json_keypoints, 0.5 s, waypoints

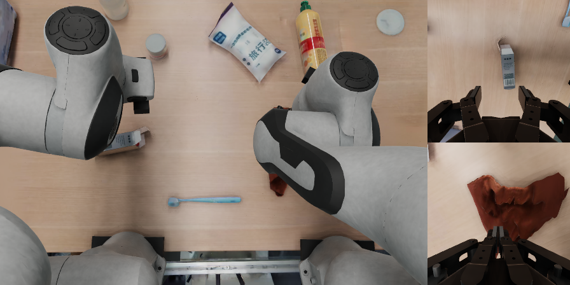R 303 -133 98, -6 6 -100, -46 -89 -2, 1. L 315 258 206, -3 18 -98, -99 -12 1, 52. Camera 124 38 905, 19 1 -98, 2 -100 -1
{"right": {"points": [309.4, -140.2, 217.7, 307.5, -124.0, 98.3, 297.8, -142.9, 97.8]}, "left": {"points": [318.4, 236.5, 324.3, 279.2, 254.1, 206.6, 351.1, 262.5, 206.1]}}

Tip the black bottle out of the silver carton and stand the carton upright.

{"right": {"points": [319.7, -146.1, 230.2, 311.9, -99.5, 119.4, 295.8, -111.3, 117.4]}, "left": {"points": [294.4, 247.1, 180.0, 250.1, 280.0, 67.4, 321.4, 295.6, 67.5]}}
